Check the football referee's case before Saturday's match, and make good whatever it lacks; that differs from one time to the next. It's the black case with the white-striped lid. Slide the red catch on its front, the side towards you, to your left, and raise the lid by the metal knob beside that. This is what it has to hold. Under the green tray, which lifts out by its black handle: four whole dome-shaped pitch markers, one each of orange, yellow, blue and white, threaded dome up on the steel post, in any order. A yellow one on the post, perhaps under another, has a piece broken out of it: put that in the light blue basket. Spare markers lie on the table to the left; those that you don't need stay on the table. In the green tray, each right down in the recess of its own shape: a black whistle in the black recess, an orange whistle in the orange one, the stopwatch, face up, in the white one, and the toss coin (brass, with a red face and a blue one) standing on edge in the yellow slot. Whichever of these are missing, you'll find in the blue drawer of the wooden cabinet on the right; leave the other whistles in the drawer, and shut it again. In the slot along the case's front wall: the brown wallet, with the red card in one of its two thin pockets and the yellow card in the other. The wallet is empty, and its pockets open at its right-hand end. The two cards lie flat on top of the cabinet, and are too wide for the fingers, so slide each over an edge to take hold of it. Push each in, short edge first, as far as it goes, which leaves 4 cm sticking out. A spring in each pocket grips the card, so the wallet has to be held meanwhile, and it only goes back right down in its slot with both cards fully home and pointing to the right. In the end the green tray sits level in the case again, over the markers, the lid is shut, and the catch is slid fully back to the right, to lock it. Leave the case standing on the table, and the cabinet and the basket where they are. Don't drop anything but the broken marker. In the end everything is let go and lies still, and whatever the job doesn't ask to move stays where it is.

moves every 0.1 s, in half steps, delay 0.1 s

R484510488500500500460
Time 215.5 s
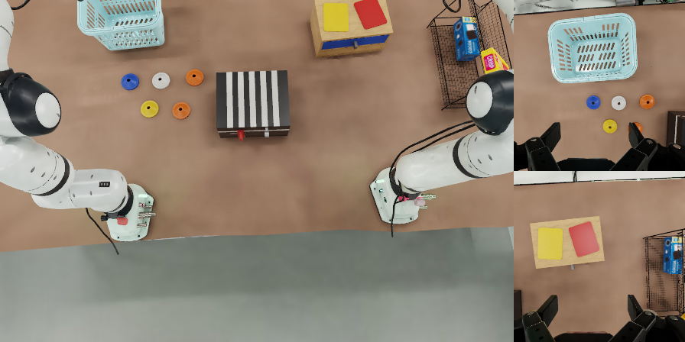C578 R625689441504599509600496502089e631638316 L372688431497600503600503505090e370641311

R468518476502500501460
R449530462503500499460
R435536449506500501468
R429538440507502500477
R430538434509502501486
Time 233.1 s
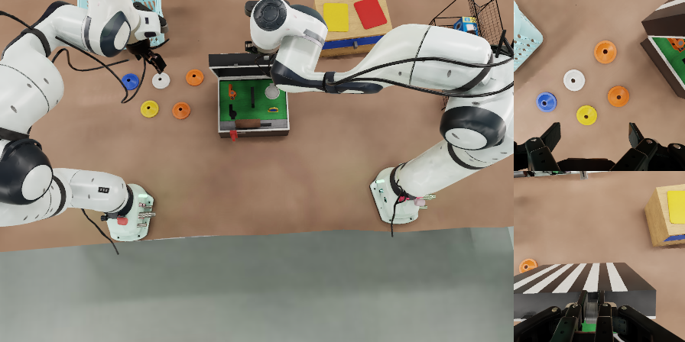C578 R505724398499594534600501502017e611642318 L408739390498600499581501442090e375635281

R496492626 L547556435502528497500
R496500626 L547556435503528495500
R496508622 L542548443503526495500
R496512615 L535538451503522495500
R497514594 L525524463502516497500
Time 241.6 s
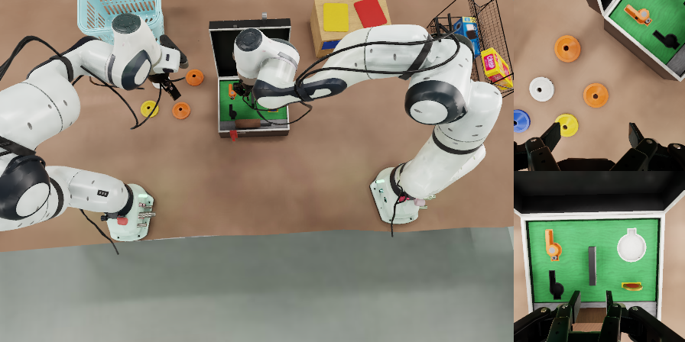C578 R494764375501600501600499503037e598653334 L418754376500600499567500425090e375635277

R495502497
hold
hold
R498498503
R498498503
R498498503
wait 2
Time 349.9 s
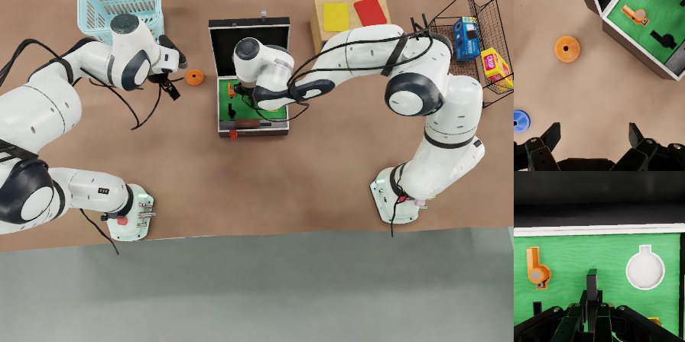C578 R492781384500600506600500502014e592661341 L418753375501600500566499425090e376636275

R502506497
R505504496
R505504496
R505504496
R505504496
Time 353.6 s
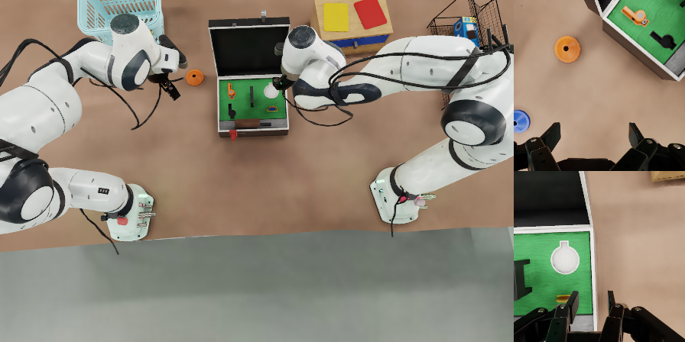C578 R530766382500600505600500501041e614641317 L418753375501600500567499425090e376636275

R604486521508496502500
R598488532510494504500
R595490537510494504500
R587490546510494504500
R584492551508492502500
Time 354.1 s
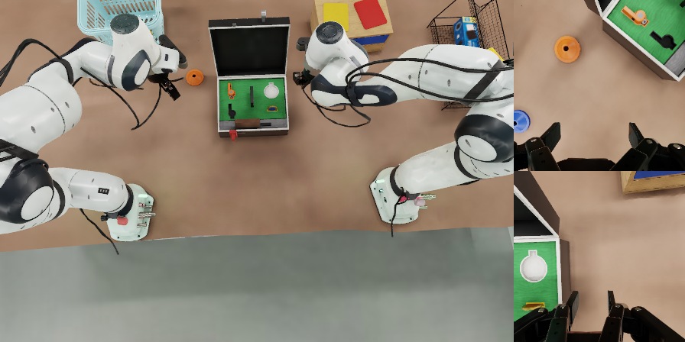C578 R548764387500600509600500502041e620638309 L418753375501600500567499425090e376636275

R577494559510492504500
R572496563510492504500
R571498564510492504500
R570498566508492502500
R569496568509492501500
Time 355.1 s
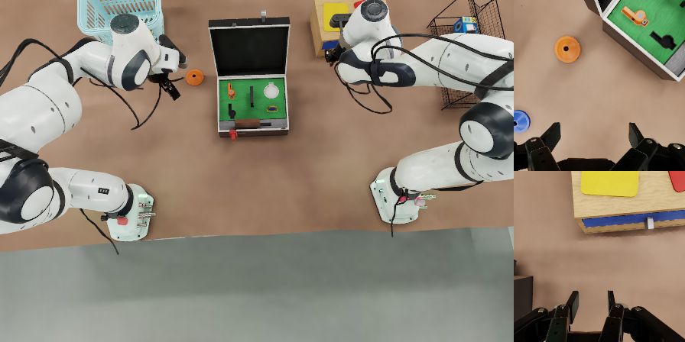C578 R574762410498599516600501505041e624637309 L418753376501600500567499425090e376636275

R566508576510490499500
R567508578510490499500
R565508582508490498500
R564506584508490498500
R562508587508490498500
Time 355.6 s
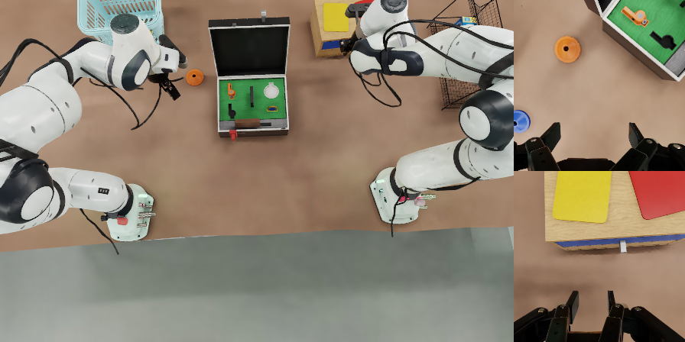C578 R588762421497598521600501508041e626638313 L418753376501600500567499425090e376636275

R558510585508490498500
R541512567508492498500
R530524558505492499500
R521532550505492499500
R517536548505492499500
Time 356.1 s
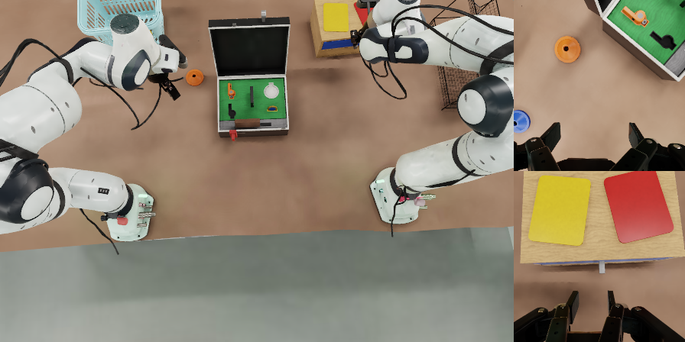C578 R597764431497597523600501509041e627639319 L418753376501600500567499425090e376636275

R517534545505492499500
R511532540504494498500
R508528533504494498500
R503526530504494498500
R502526527504494498500
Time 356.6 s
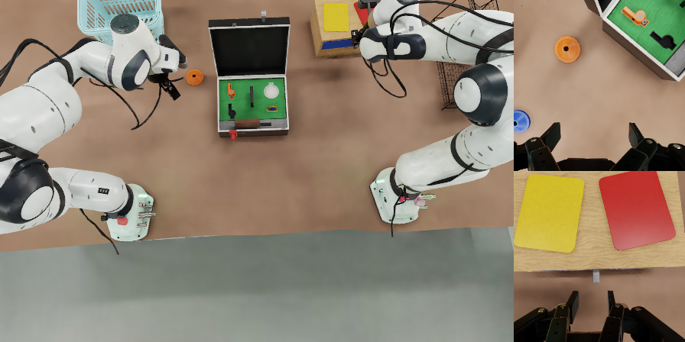C578 R599769435497597524599501510041e627640325 L418753376501600500567499425090e376636275

R502526524504496498500
R502526524
R501520522
R501514522
R500508519
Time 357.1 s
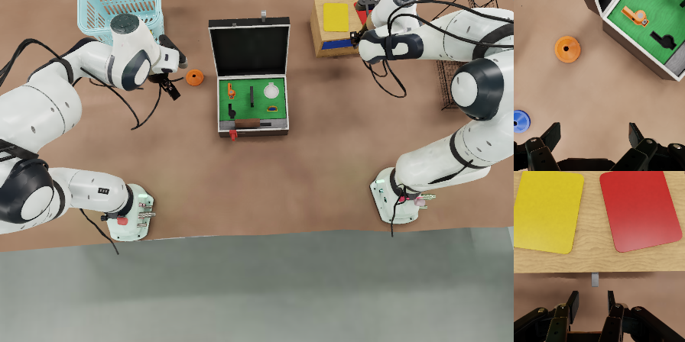C578 R599772436497597524599500512041e626642328 L418753376501600500566500425090e376636275

R500504519
R498504518
R500504516
R501506514
R501506510
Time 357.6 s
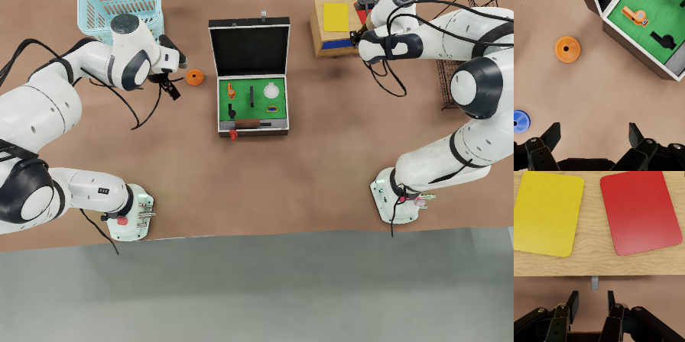C578 R599772437497597525599499512041e626642329 L418753376501600500566500425090e376636275

R501504505
hold
hold
hold
hold
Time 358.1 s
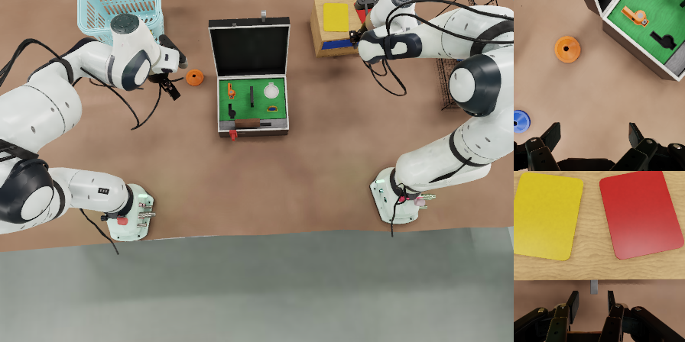C578 R599773439498597526599499512041e626643331 L418753376501600500566500425090e376636275

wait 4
R499512502
R499526506
R498542511
R499554513
R497560517
R496558518
R494542517499500502460
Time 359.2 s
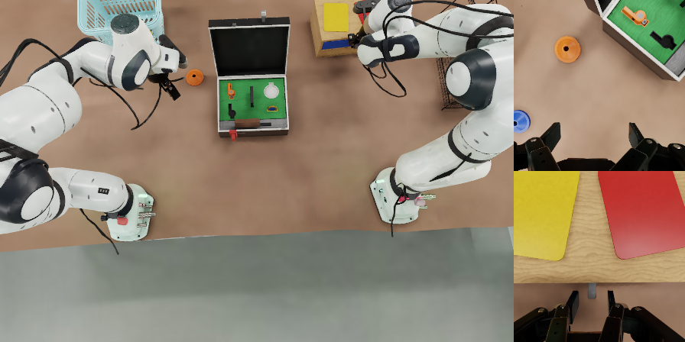C578 R600779439498597526599499512041e626645335 L418753376501600500566500425090e376636275

R493526515499500502460
R494512510500500500463
R495504509500500500472
R494502506500498500481
R501502505500500500488
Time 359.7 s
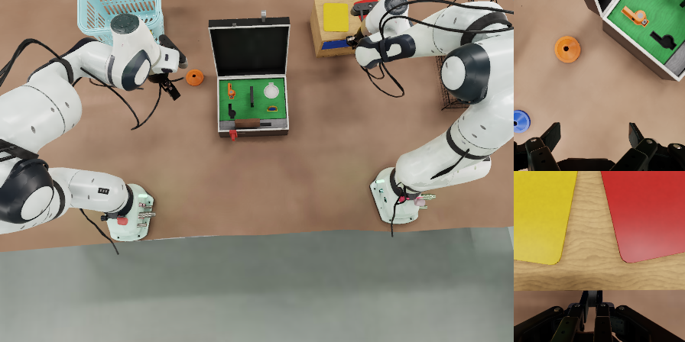C578 R599783441497597525599500512013e626647338 L418753376501600500566500425090e376636275

R501502505500500500488
R501502505500500500488
R501502505
R501502505
R501502505
R501502505
R503502488
R504502470
R508502449
R510502426
R512502407
R515502394
R516502390
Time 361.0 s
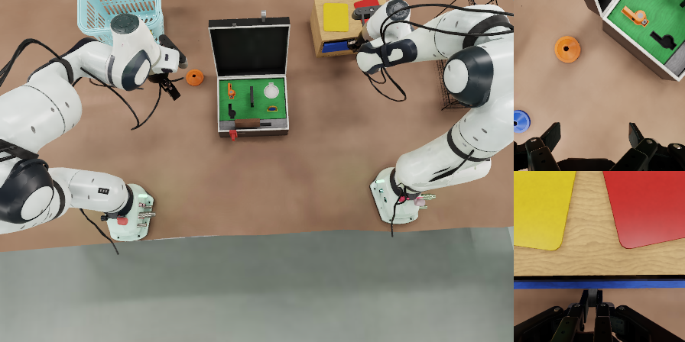C578 R599783436497596526599500512013e626645335 L418753376501600500566500425090e376636275

R515502387
R515502387
R515502392
R512502411
R511502420
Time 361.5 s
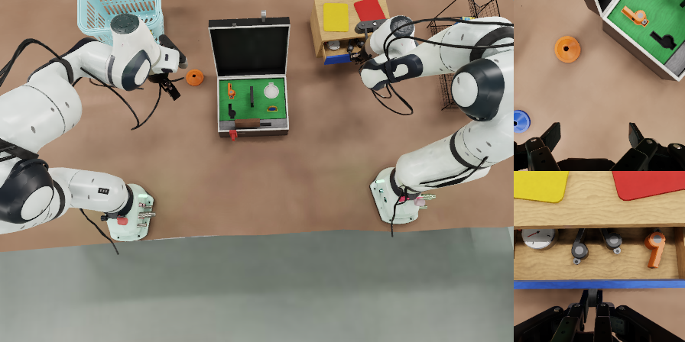C578 R601783422497596526599500512013e627641327 L418753376501600500566499425090e376636275

R510502426
R509502431
R509502435
R508502441
R507502446
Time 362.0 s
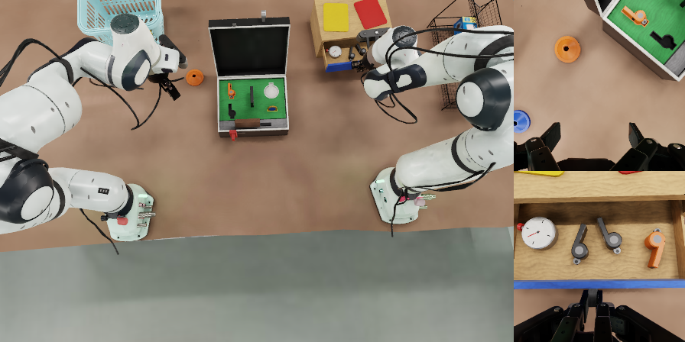C578 R602783414497596526599500512013e627639321 L418753376501600500566499425090e376636275

R507502450
R507502450
R509502451
R505502456
R507502462
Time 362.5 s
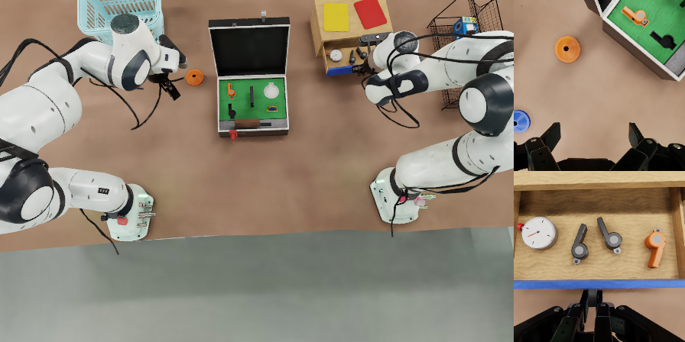C578 R603783410497596526599500512013e628639318 L418753376501600500566499425090e376636275

R505502468
R505502473
R504502474
R504502474
R505500477
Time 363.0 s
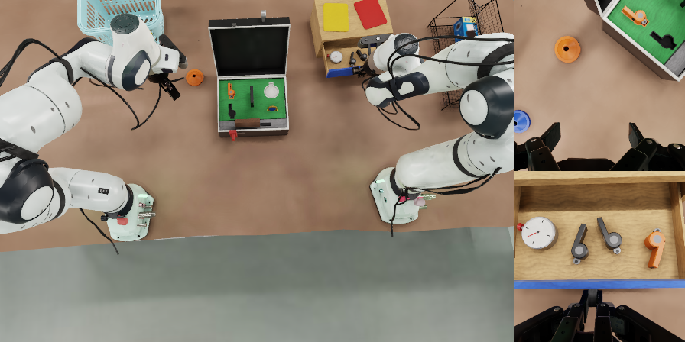C578 R603783408497596526599500512013e628638317 L418753376501600500566499425090e376636275

R504500482
R503500488
R502500497
R502500501
hold
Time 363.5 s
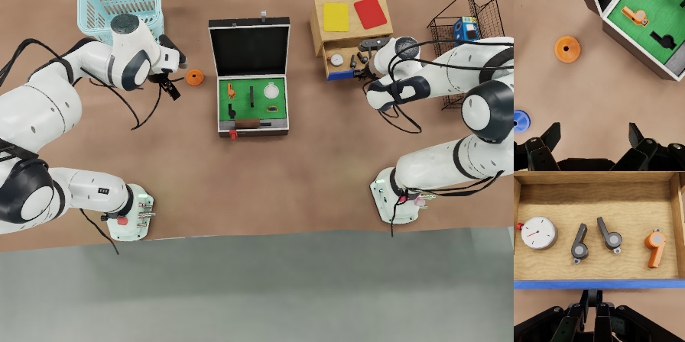C578 R603783405497597526599500512013e628638314 L418753376501600500566499425090e376636275

hold
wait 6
R501500503500500500528
R500500504500500500528
R500500504500500500527
R497498505502498501518
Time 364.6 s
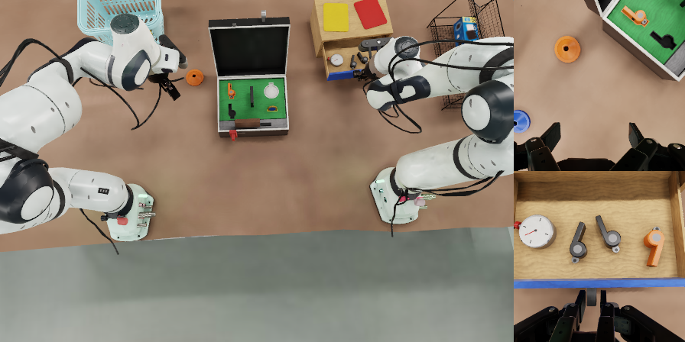C578 R604784405498597525599500512027e628638314 L418753375501600500566499425090e376636275

R496498507502498501510
R495500504
R495500504
R496500502
R496502502
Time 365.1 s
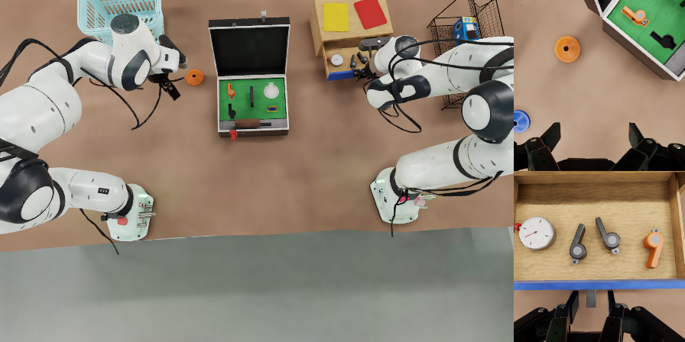C578 R604783405498597525599499512041e628638314 L418753375501600500566499425090e376636275

R496502502
R497502501
R497502501
R497482501
R496460502
R496426502500496500500
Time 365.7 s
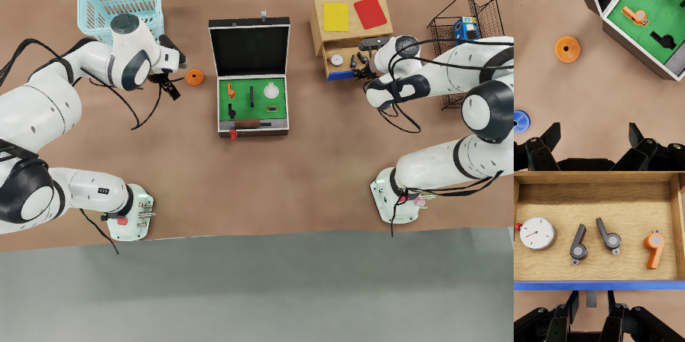C578 R603783406497597525599500512041e628638313 L418753375501600500566499425090e376636275

R503396499497492498500
R511392516492482498500
R516400535492476498500
R522430556489474498500
R524462568486474496500
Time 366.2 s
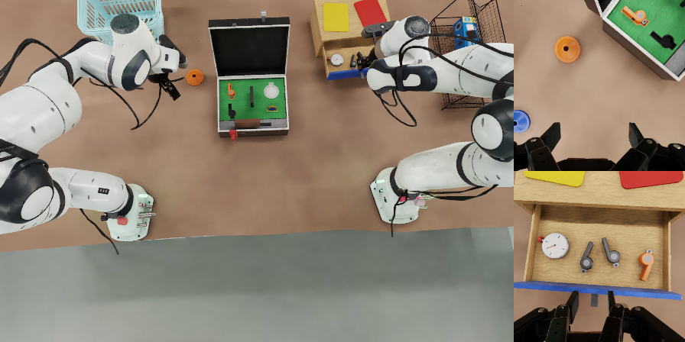C578 R603769410495597523598500521041e631637306 L418753375501600500566499425090e376636275

R525488578484474495500
R523504582485474493500
R516512566487480494500
R512530549489486495500
R508538533492490498500
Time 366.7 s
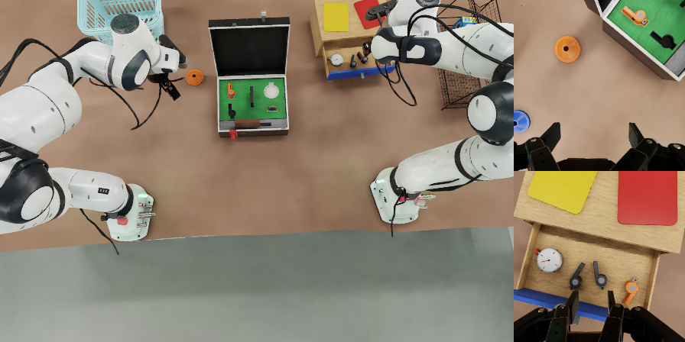C578 R607765423494598517593500536041e630638314 L418753375501600500566499425090e376636275

R508542521492494498500
R508536517494496499500
R508530514
R507524511
R505520510
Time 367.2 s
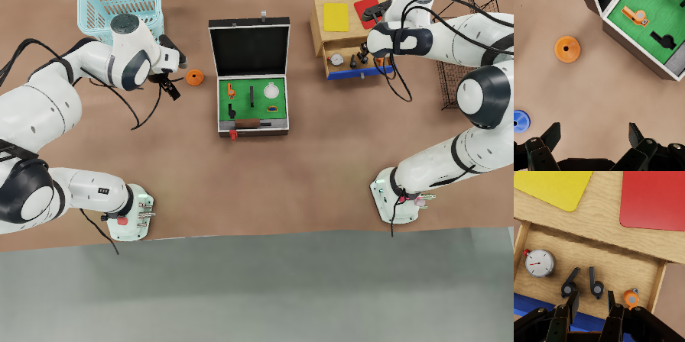C578 R607772426494599512592501540041e628640322 L418753375501600500566499425090e376636275

R505518508
R505518508
R506518506
R506512506
R506506506
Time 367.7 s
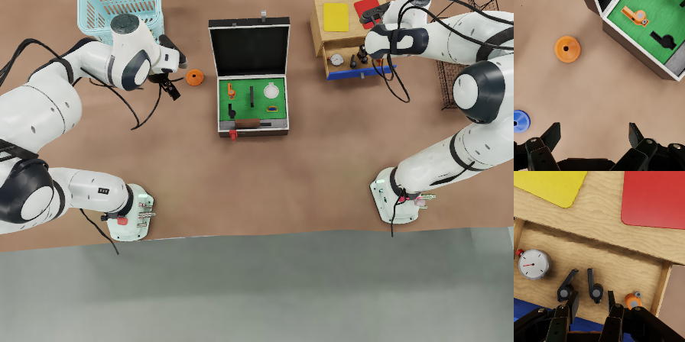C578 R607776426494599512592501540041e627641325 L418753375501600500566499425090e376636275

R504500505
R504498505
R504498505
R503498502
hold
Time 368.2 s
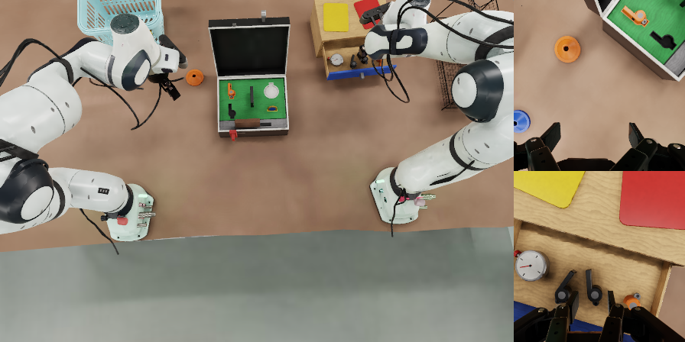C578 R608777427494599512592500540041e627641326 L418753375501600500566499425090e376636275

hold
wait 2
R500512500500494500500
R500524500500488500500
R499534502500486500500
R500540500500488500500
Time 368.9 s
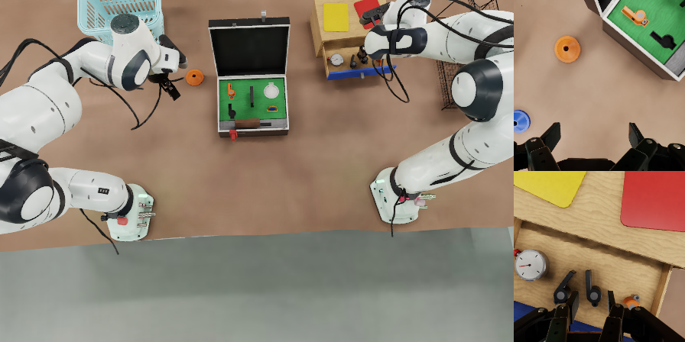C578 R608778427494599513591500542041e626641327 L418753375501600500566499425090e376636275

R500540500500492500500
R500536500
R498524499
R497514498
R496506500
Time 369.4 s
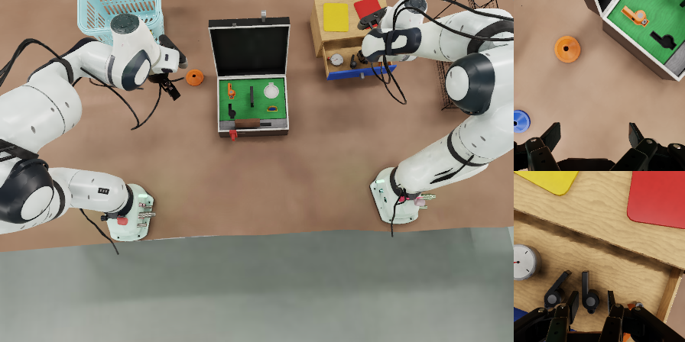C578 R608784427494599512589500546041e625643331 L418753375501600500566499425090e376636275

R496502500
R496502500
hold
R503502499500500500460
R504502500500500500460
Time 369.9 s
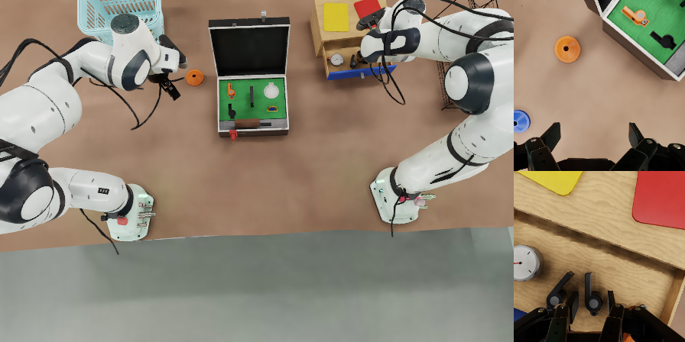C578 R607784427493599512589500546040e625643331 L418753375501600500566499425090e376636275

R504502500500500500463
R503500499500500500472
R501500498500500500477
R499500497500500500477
R498500499500500500477
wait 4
R501478498
R501456498
R498420496
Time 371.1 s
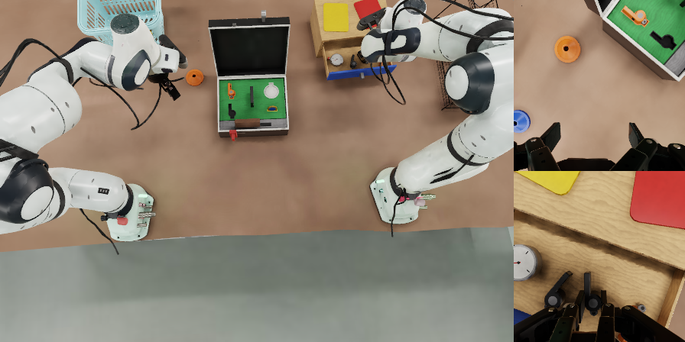C578 R608784428493599513589500546023e625643330 L418753375501600500566499425090e376636275

R495386492
R479384473497502498490
R465394458497506498490
R446426439497510498490
R433456426497512498490
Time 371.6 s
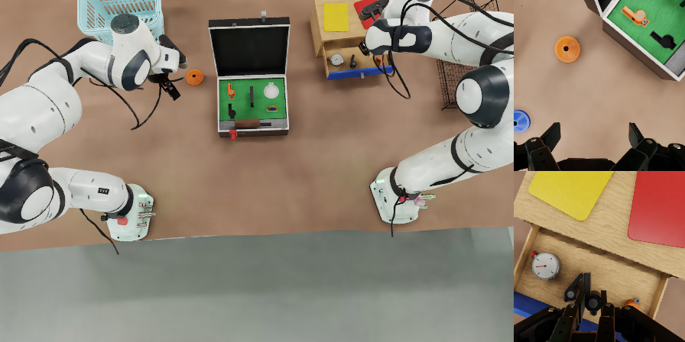C578 R604769428492599514588501547023e627640322 L418753375501600500566499425090e376636275

R430478420496512495490
R432488416496512495490
R434488420496512495490
R435486423498512496490
R436484424498512496490
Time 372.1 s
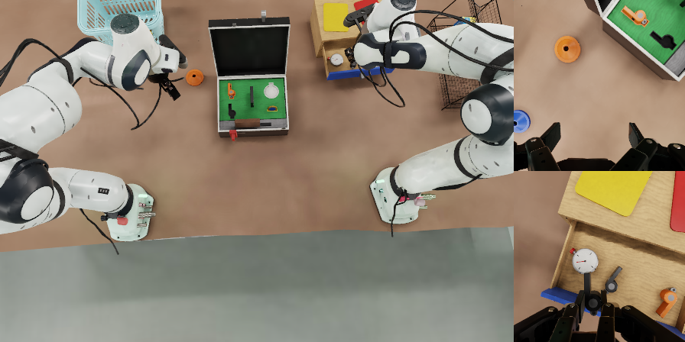C578 R588767416492599513590501543023e627638314 L418753375501600500566499425090e376636275

R438484425498514496490
R437484426500514496490
R439484427500514496490
R439484427500514496490
R441484429500514496490
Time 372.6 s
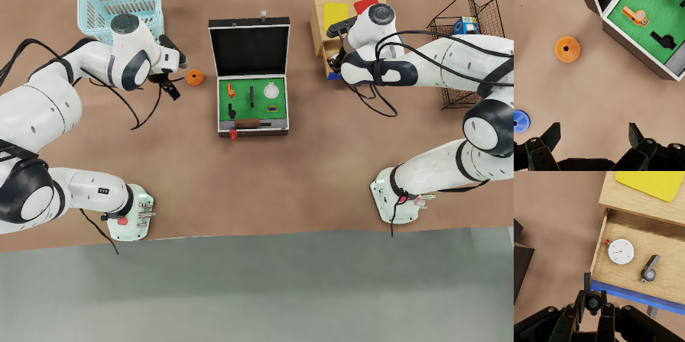C578 R573766405493599513593502538023e626637309 L418753375501600500566499425090e376636275

R439484430500512496490
R441484431499512495490
R441484431499514495490
R442486434500514493490
R440486437500514493490
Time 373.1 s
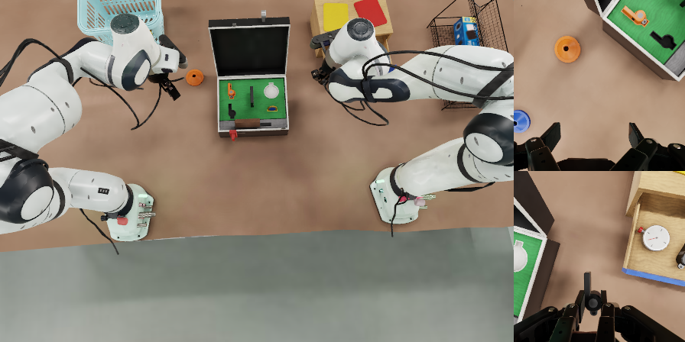C578 R558766393493599513594503533023e624637306 L418753375501600500566499425090e376636275

R435484442500514493490
R431484448500514493490
R427486455500514493490
R422492462500514493490
R419498467499514495490
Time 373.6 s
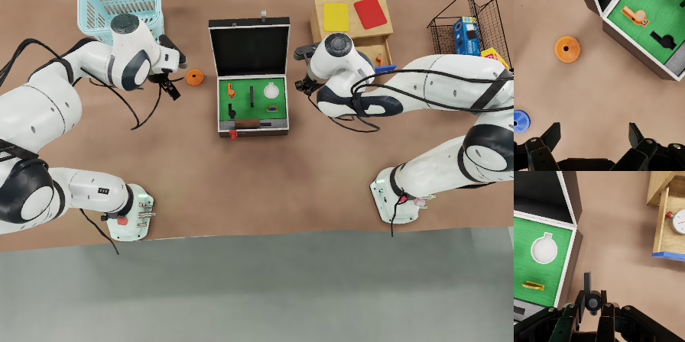C578 R544764382494599514596502528023e622637305 L418753375501600500566499425090e376636275

R415502474499514495490
R413504477499514495490
R410504482498514492490
R408506486498514492490
R406506489498514492490
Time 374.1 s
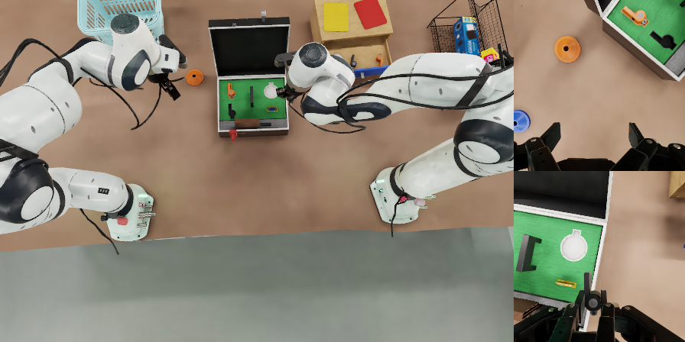C578 R527765376494599514597503523023e616639310 L418753375501600500566499425090e376636275

R404508493500516493490
R405508494500516493490
R404508495500516493490
R404508495500514493490
R403508497501514494490
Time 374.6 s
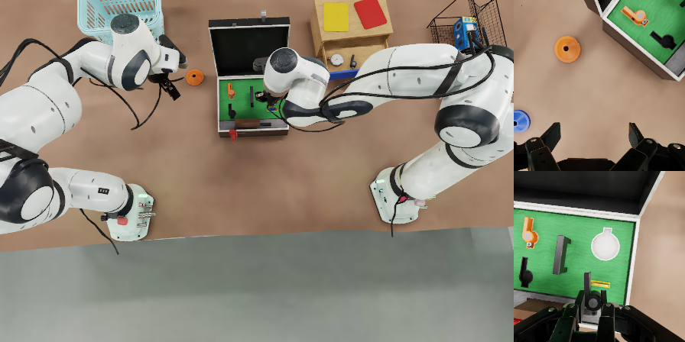C578 R509766372494599513598503517023e608643319 L418753375501600500566499425090e376636275

R403508497502514492490
R403508497502516492490
R403508497502516492490
R404508500502516492490
R405510503504516490490
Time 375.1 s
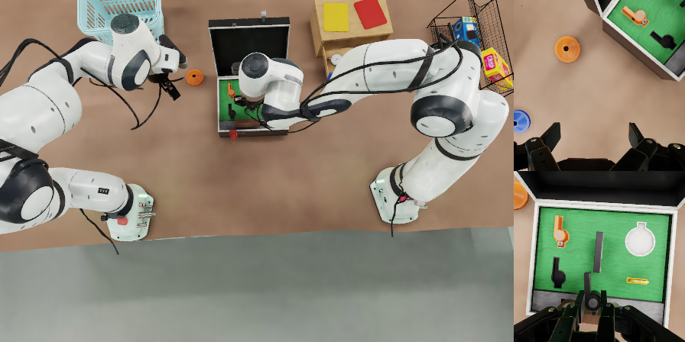C578 R491767368495599512599504512023e597650326 L418753375501600500566499425090e376636275

R405510505505516491490
R412524514505514491490
R423536519507514493490
R448536524507512493490
R471540529507510493490
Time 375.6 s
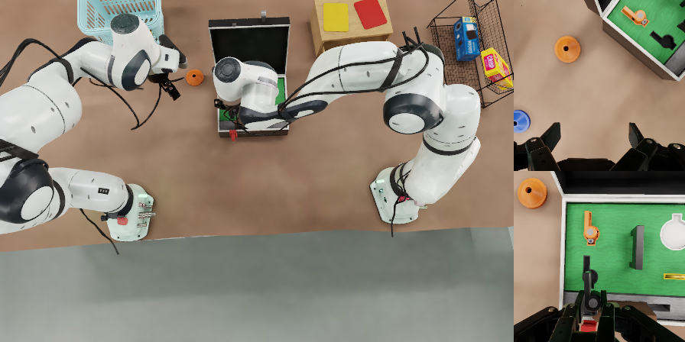C578 R475770365496599511600504508023e586659331 L418753375501600500566499425090e376636275

R488538530507508493490
R498534529508508491490
R502530527510508492490
R503520523509506494490
R503516518509506494490
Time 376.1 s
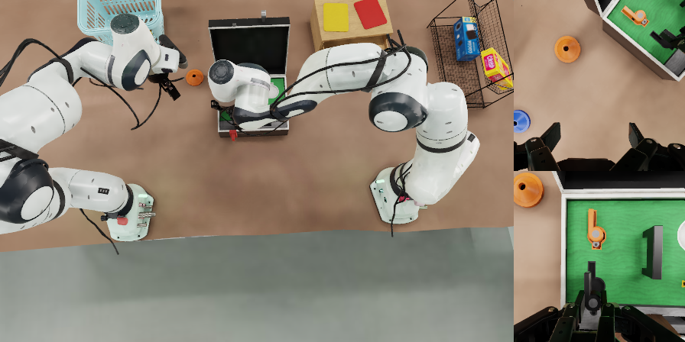C578 R472778368497599510600502506023e581665334 L418753375501600500566499425090e376636275

R501512517509506496490
R501514517509506496490
R500516516509506496490
R500518516509504496490
R498514515509504496490
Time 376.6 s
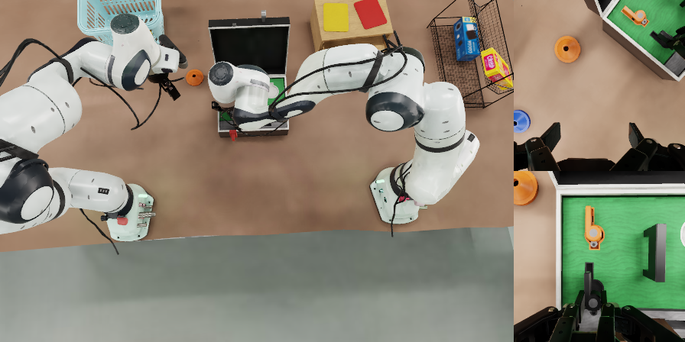C578 R473781368498600510600501506023e580667335 L418753375501600500566499425090e376636275

R497508517509504496490
R497502517511506497490
R498498518510506499490
R500498516510506499490
R500498516508504498490
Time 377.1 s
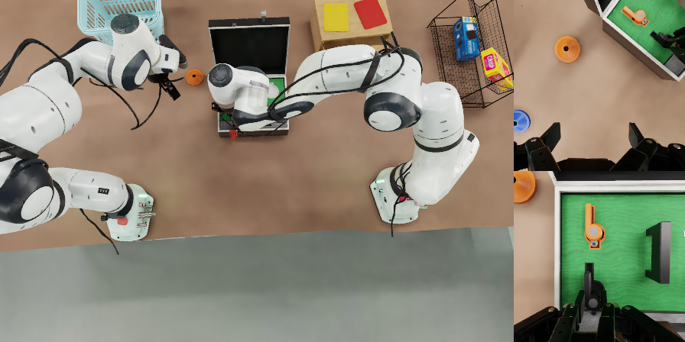C578 R472783368498599510600501506023e580667335 L418753375501600500566499425090e376636275

R502498513508504498490
R500498507505502499490
R502498504
hold
hold
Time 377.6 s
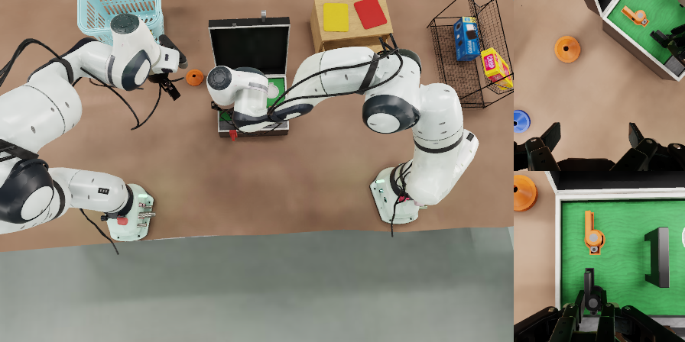C578 R472782370499599514600501504023e579668334 L418753375501600500566499425090e376636275

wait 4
R504504498
R505508499
R505512499
R503514499
R500514500
R497512501
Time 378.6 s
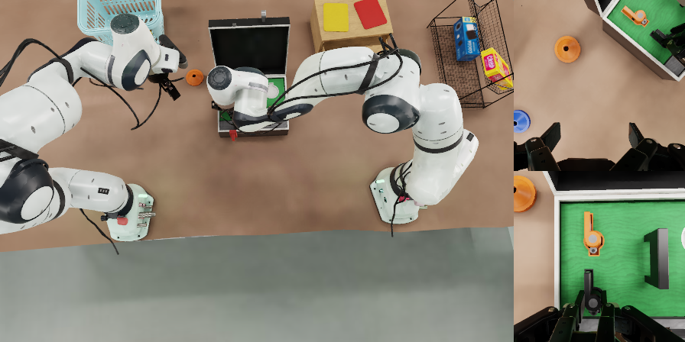C578 R472783370499599514600500504023e579668334 L418753375501600500566499425090e376636275

R495510501
R492508502
R488508504
R485508505
R488508504
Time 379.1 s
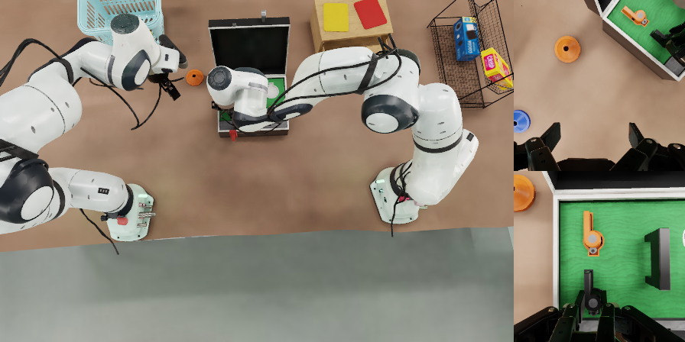C578 R472784370499599514600500504023e579668334 L418753375501600500566499425090e376636275

R489510503
R496512500
R502514497
R502514497
R502514497
R502514497
R502514497
R502514497
R502514497
R502514497
R502514497
R502514497
R502514497
R502514497
R502514497
R502514497
R502508497
R501504498
R501500498
R500496500
R500496500
R500496500
R503496499
R504498498
R505498496
R509500494
R510502492
R512502491
R513504489
R516504489
R517504487
R520506486
R520506486
R520508486
R516510489
R512514491
R512514491
R512514491
R512514491
R512514491
R512514491
R512514491
R512514491
R512514491
R512514491
R512514491
R512514491
R512514491
R512514491
R509508494
R508504495
R504500498
R500496500
R500496500
R500496500
R503496499
R504498498
R507498497
R508500495
R510502492
R512502491
R513504489
R516504489
R517504487
R520506486
R520506486
R517508487
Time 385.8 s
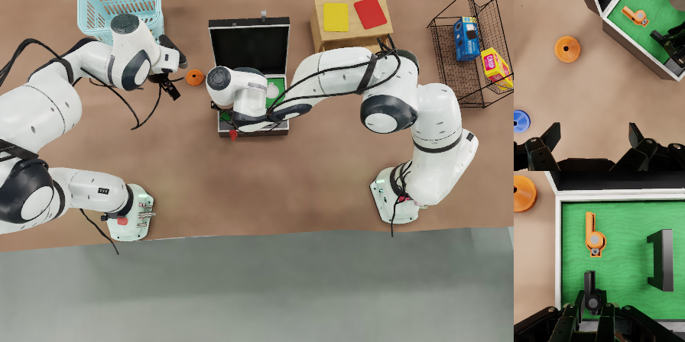C578 R472784370499599514600500504023e578669334 L418753375501600500566499425090e376636275

R513510489
R508512495
R502504497
R501504498
R501504498
R501504498
R501504498
R501504498
R501504498
hold
